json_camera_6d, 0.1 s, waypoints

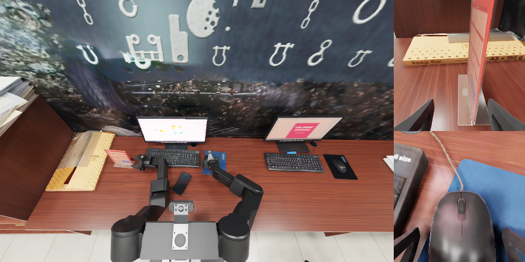R 92 238 1287, -16 -5 99, 98 -15 15, 89. L -462 228 1169, -99 -1 15, 10 -78 62, 58. Camera 1173, 2 -62 -78
{"right": {"position": [0.092, 0.238, 1.287], "rotation": [-0.139, -0.988, -0.073, 0.978, -0.149, 0.149], "gripper": 0.089}, "left": {"position": [-0.462, 0.228, 1.169], "rotation": [-0.114, -0.625, -0.772, 0.100, -0.780, 0.617], "gripper": 0.058}}

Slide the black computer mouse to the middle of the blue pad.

{"right": {"position": [0.093, 0.238, 1.287], "rotation": [-0.138, -0.988, -0.072, 0.978, -0.148, 0.148], "gripper": 0.090}, "left": {"position": [-0.462, 0.228, 1.169], "rotation": [-0.107, -0.631, -0.769, 0.097, -0.776, 0.623], "gripper": 0.060}}
